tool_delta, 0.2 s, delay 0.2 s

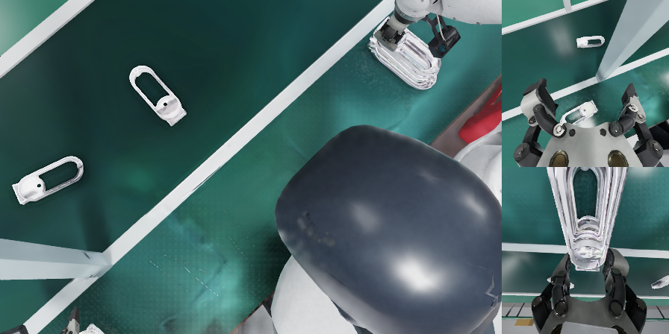R 331 1264 549, -1 100 -1, -67 -1 -74, 61. L -387 1110 -86, -31 57 76, 92 -2 39, 121. Camera 1370, 0 98 18, 100 0 0

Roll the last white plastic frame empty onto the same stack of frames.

R501499500501501500531
